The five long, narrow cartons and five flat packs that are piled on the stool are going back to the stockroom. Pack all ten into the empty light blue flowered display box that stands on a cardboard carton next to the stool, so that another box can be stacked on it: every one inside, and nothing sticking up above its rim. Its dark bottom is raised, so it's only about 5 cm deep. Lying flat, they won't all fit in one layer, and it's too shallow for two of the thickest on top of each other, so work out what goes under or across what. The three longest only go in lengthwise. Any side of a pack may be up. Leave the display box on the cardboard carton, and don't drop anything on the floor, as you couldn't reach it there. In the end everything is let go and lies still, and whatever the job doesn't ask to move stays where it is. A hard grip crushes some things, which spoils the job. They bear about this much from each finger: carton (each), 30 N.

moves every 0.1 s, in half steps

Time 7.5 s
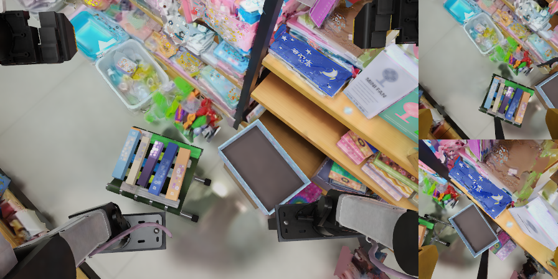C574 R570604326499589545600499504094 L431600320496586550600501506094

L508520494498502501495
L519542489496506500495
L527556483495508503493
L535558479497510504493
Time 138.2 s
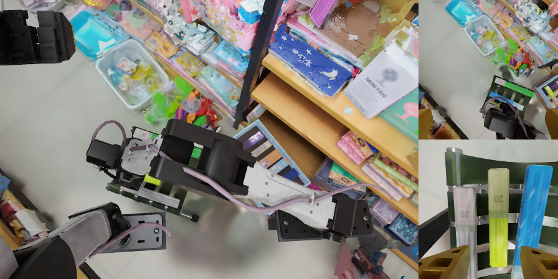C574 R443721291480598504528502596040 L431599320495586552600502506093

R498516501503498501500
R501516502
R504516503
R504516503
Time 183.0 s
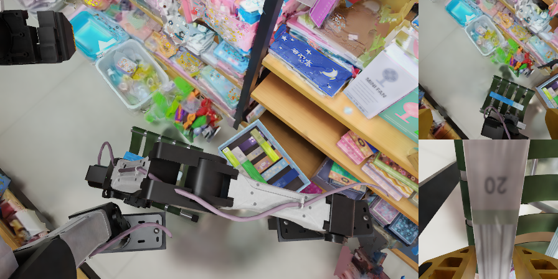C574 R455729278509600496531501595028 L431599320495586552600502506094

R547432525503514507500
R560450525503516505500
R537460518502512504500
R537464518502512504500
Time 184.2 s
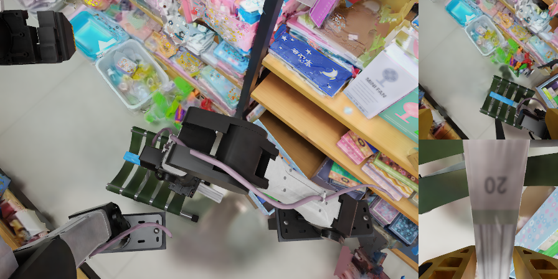C574 R487725284510599494547501588028 L431599320495586552600502506094

R538478520504512503500
R541480523504512505500
R532478521504508505500
R540480523504510505500
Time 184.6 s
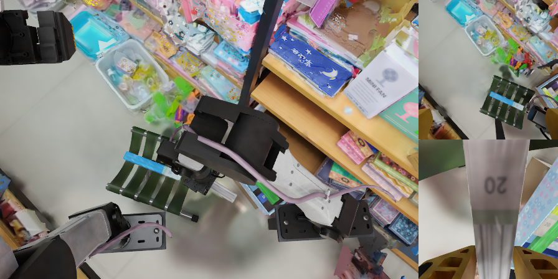C574 R496726286511599493553500585028 L431599320495586552600502506094

R545480525505508506500
R534478522504506505500
R541482523504506503500
R545484525504508505500
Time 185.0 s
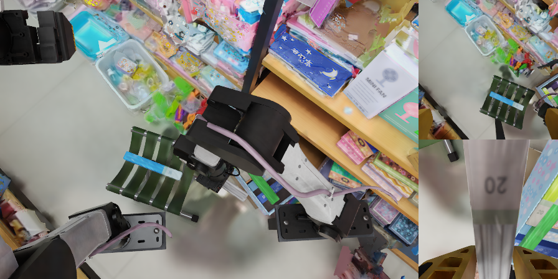C574 R506726287510599492557501582028 L431599320495586552600502506094

R535482523504506505500
R540482523504506505500
R544482528507506506500
R561482531506510504500
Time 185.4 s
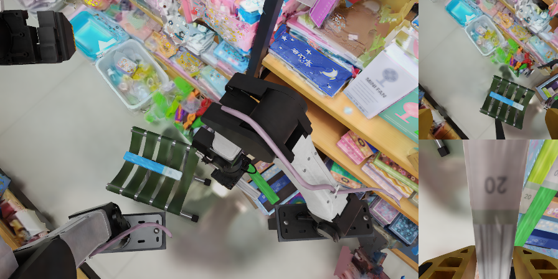C574 R516726289509599491563502578028 L431599320495586552600502506094

R568486532505510502500
R568490532505508502500
R571494533508508503500
R571498533507506501500
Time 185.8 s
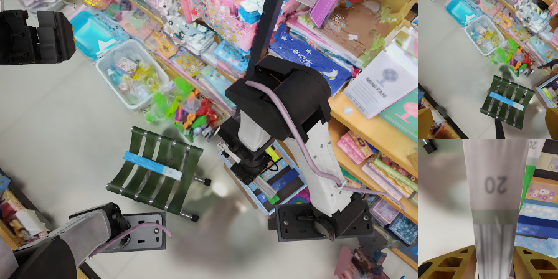C574 R529726292507599490570503571028 L431599320495586552600502506094

R575502533506506499500
R574512532506504499500
R578522525505504496500
R578536512499504494500
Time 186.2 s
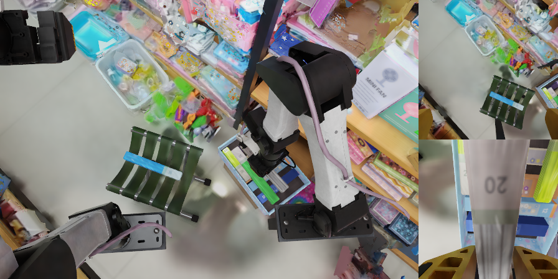C574 R540729298503600493576502565028 L431599320495586552600502506094

R573544506497502493500
R558548506497502495500
R544548508500500496500
R526546519503500496500
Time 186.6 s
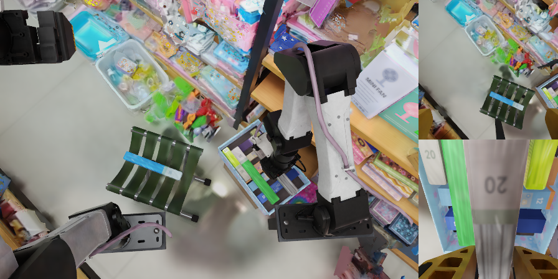C574 R550737297504599490579503561028 L431599320495586552600502506094

R517544518503502496500
R510530517
R507526515
R505526515505502496500
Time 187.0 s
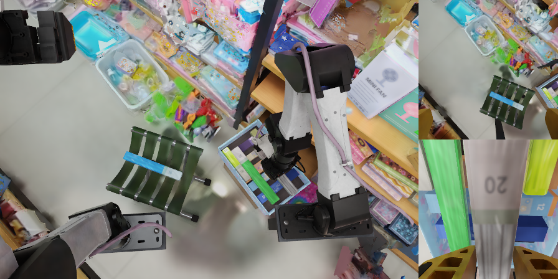C574 R551742298503599490580503560028 L431599320495586552600502506094

R505522515505502496500
R506512513
R506506513
R505504515
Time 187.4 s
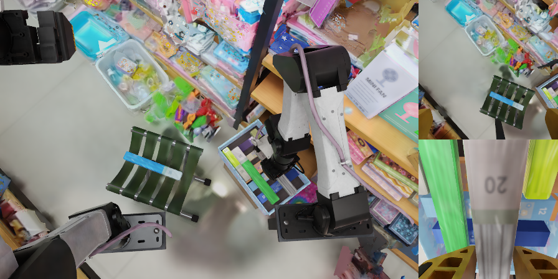C574 R551744297504599490580503560028 L431599320495586552600502506094

R505504515
R504504514
R505502511
R504508503
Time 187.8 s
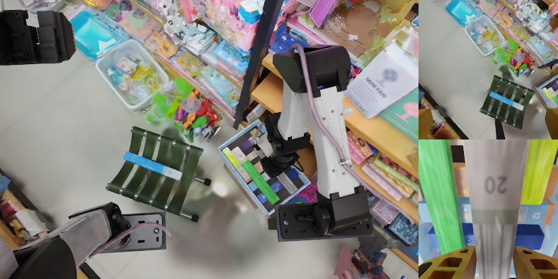C574 R551744299505600492580501560028 L431599320495586552600502506094

R503514501
R502514499
R500514500
R500516504
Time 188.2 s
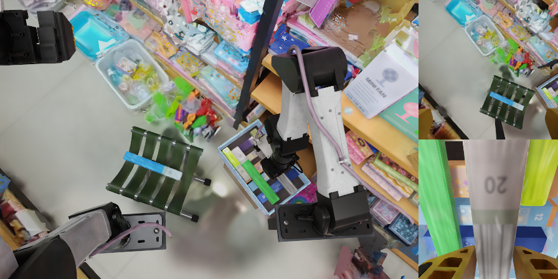C574 R552747299506599491580501560028 L431599320495586552600502506094

R499512503
R499510503
R497510504
R497508504
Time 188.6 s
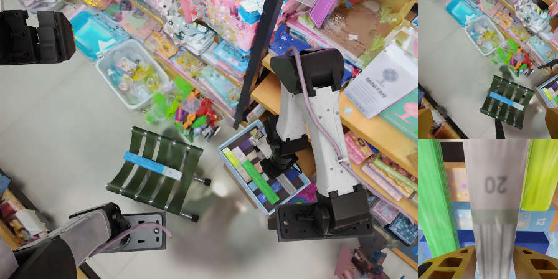C574 R552749299506599491580501560028 L431599320495586552600502506094

R499504503
hold
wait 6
R500514500499502498500
R503530501
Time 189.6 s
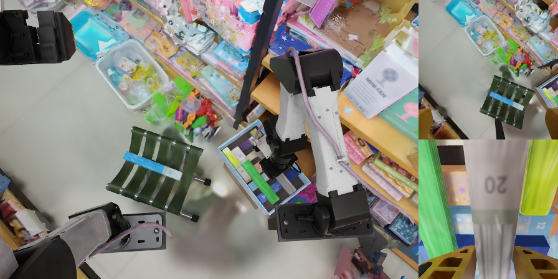C574 R552750300506599492580500560028 L431599320495586552600502506094

R505536502
R508532503
R514518507
R518506514
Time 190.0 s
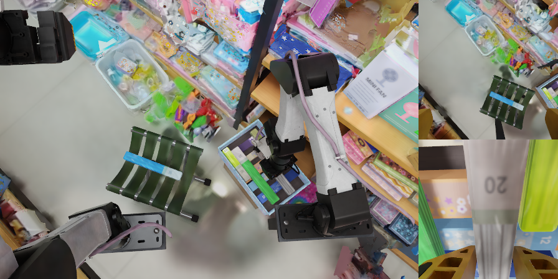C574 R553755300506599491582500558028 L431599320495586552600502506094

R514500511
R511500510499494498500
R512498507497492499500
R511498508497494499500
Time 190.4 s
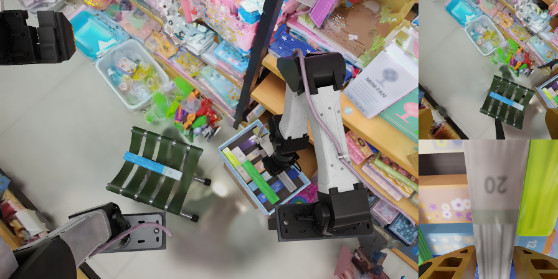C574 R555756302506600492582500557028 L431599320495586552600502506094

R511498506497494499500
R511498508500494500500
R511498508
R511500508
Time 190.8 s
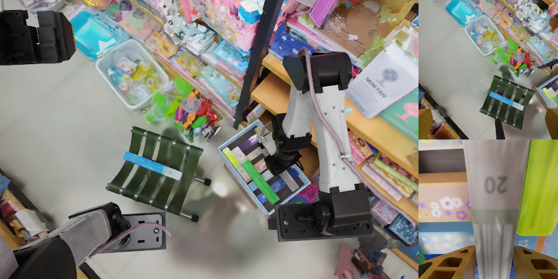C574 R557756303506599492582500557028 L431599320495586552600502506094

R505500506500494500500
R504500503
R502498499497494499500
hold
